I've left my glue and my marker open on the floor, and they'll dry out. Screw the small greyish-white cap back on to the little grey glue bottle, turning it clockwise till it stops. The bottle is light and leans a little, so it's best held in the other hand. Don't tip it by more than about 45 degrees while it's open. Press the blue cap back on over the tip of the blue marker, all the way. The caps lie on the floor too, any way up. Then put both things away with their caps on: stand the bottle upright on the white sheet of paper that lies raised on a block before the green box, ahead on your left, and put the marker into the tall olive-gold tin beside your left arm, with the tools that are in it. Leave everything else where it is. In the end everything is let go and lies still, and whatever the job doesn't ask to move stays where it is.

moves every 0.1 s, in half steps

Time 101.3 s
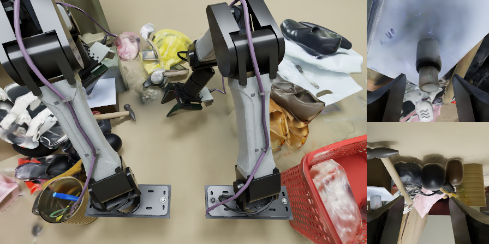C560 R485649354447583481536501407056 L414639367491599511576514437059

hold
L501496502
L501496502
L501496502
L501486498498500499500
L504478491
L506462490496500499500
L507448488
L508426485495500497500
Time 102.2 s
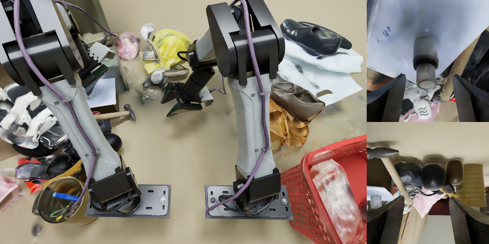C560 R485649354447583481536501407056 L415638366492599509576512437059

L508408485
L509388487
L511376487
L507382494504500501500
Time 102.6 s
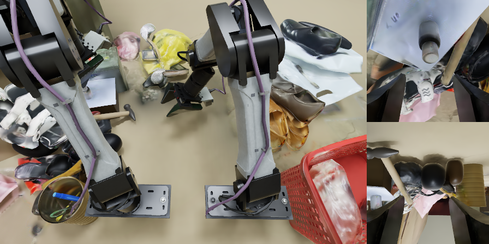C560 R485649354447583481536501407056 L414626366492599509576512437059

L504394499507500502500
L505426495
L507448490
L509462487
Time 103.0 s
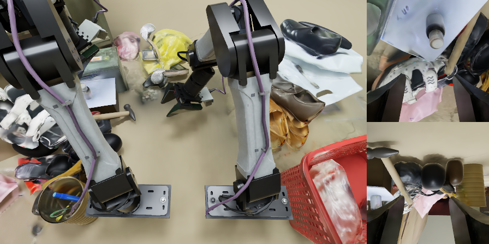C560 R485649354447583481536501407056 L414619367491599511576514437059

L507464490
L504462493
L504462493
L503466497
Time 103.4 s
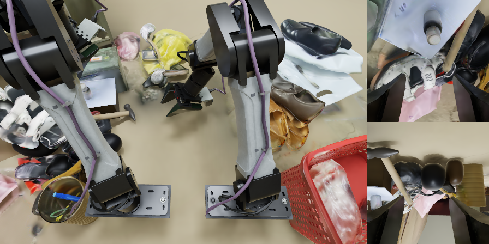C560 R485649354447583481536501407056 L415617366491599511576513437059

L502474499
L502490499
hold
L500506500
